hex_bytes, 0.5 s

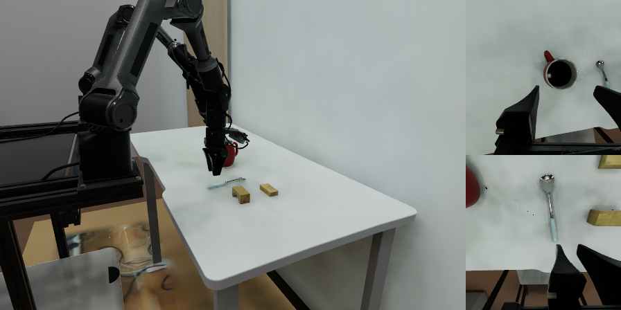R -54 321 823, -5 100 -2, 40 0 -91, 31. L -65 250 1040, 32 94 8, 20 1 -98, 98. Camera 389, 0 32 95, 100 0 0

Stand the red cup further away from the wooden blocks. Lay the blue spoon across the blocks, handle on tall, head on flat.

7937918067D181F6BFB2D7F68167FE802805824001
